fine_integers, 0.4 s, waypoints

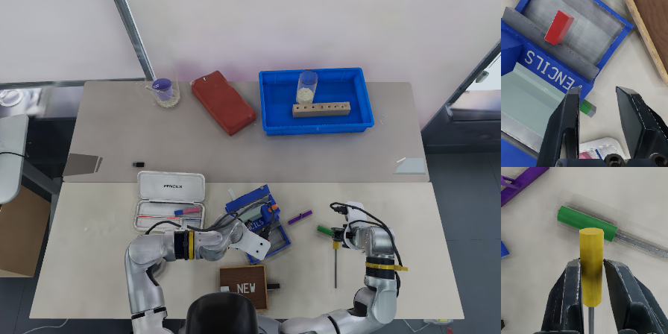R 253 -302 65, 27 22 -94, -10 -96 -25, 16. L 250 -40 105, 7 -21 -98, -82 54 -17, 26. Camera 36 -45 1039, 42 -3 -91, -7 -100 0
25295,-30166,6493,-28679,1901,-3814,1553,25000,-3982,10516,14493,-27284,3359,2567

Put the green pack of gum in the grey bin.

21644,-28027,5292,-30579,-5252,-1658,0,25156,-172,10531,18690,-21308,6448,2554
